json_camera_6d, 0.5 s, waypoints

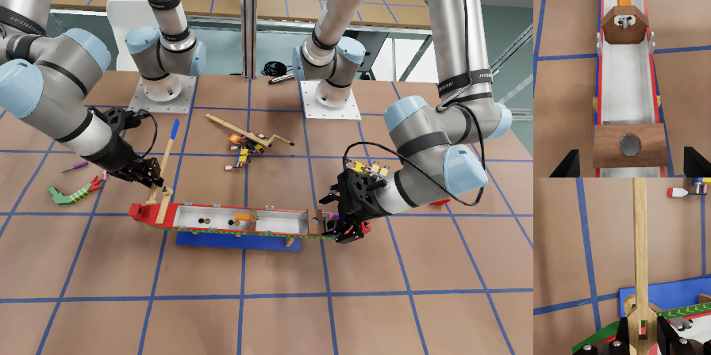R -293 13 585, 27 49 83, 96 -10 -25, 26. L 146 109 588, -56 40 73, 4 -86 50, 85. Camera 706, 6 -50 -86
{"right": {"position": [-0.293, 0.013, 0.585], "rotation": [0.039, -0.865, 0.501, 0.963, -0.101, -0.249], "gripper": 0.026}, "left": {"position": [0.146, 0.109, 0.588], "rotation": [-0.830, -0.307, -0.465, 0.038, -0.864, 0.502], "gripper": 0.085}}

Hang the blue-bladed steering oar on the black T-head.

{"right": {"position": [-0.293, 0.020, 0.597], "rotation": [0.039, -0.866, 0.498, 0.963, -0.100, -0.249], "gripper": 0.000}, "left": {"position": [0.146, 0.109, 0.587], "rotation": [-0.830, -0.313, -0.461, 0.044, -0.861, 0.506], "gripper": 0.085}}
